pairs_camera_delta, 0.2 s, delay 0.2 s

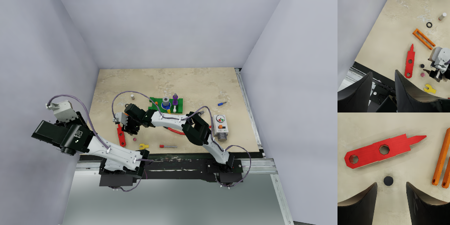R -240 103 964, -73 33 60, -2 -88 47, 43. L -380 63 687, -38 -36 85, 89 -39 23, 34. Camera 966, -1 -48 -88

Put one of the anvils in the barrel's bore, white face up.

R: position x=-1 y=+8 z=+5 rotation rx=-0.2 ry=+0.4 rz=-0.2 grip=+1 | L: position x=-1 y=-13 z=-5 rotation rx=+2.5 ry=+0.8 rz=+2.4 grip=+1
